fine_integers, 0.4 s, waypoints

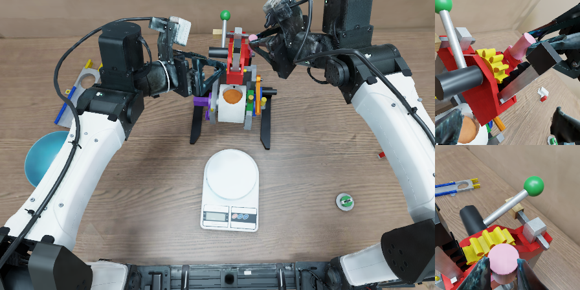R 457 -59 327, 53 71 -46, 81 -59 2, 17. L 416 37 315, 45 -84 -31, -64 -54 54, 63. Camera 65 26 792, 35 0 -94, -3 -100 -1
45747,-5893,32724,-20904,-10772,-12919,1731,41620,3654,31516,19575,-4778,9705,6279

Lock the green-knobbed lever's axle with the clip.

45944,-5878,31622,-20979,-10825,-12647,0,41618,3651,31514,19555,-4793,9687,6388
